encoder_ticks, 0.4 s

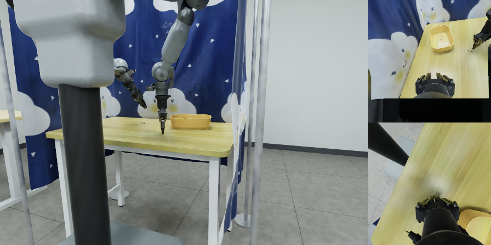R joints 37 72 -120 97 44 -23 -26, 387 -115 14, -1 0 -100, 87 50 0, 7. L joints 4 -53 37 -70 -9 25 53, 606 114 115, 25 -47 -85, -97 -19 -18, 26. Camera -587 -595 265, 92 34 -18, 35 -94 -1
2467,2868,686,3152,2551,1791,1758,7,2096,1443,2465,1251,1948,2331,2646,26

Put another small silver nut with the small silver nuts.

2469,2869,686,3151,2551,1790,1757,21,2096,1443,2465,1251,1948,2331,2646,27
